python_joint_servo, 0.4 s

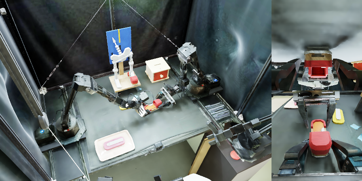R joints 4 23 75 -1 -80 0, -29 -135 34, -9 94 -33, 100 9 -1, 50. L joints -9 24 26 -46 -17 36, -40 -61 29, 7 -78 -62, 100 9 0, 62. Camera -826 349 1153, 63 -26 -73, -38 -92 0
right.servo_j([0.069, 0.404, 1.310, -0.014, -1.388, 0.003])
right.gripper.move(0.050)
left.servo_j([-0.153, 0.420, 0.453, -0.802, -0.298, 0.622])
left.gripper.move(0.062)

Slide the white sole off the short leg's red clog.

right.servo_j([0.069, 0.414, 1.309, -0.012, -1.398, 0.003])
right.gripper.move(0.030)
left.servo_j([-0.147, 0.480, 0.421, -0.753, -0.318, 0.566])
